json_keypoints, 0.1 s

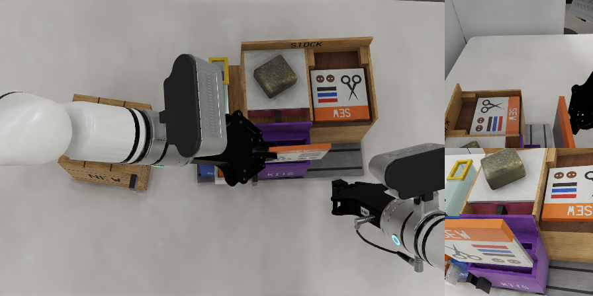R 354 -150 81, 45 37 -81, 32 -92 -24, 0. L 371 -37 190, 14 -73 -67, -99 -12 -8, 6. Camera 165 10 905, 28 1 -96, 5 -100 0
{"right": {"points": [300.5, -194.2, 179.1, 351.1, -140.8, 83.8, 357.5, -159.2, 79.0]}, "left": {"points": [354.4, 50.0, 270.9, 358.8, -38.9, 189.4, 384.2, -35.9, 191.5]}}

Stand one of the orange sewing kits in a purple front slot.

{"left": {"points": [367.7, 55.8, 259.8, 368.9, -31.2, 176.6, 388.8, -29.2, 177.2]}}
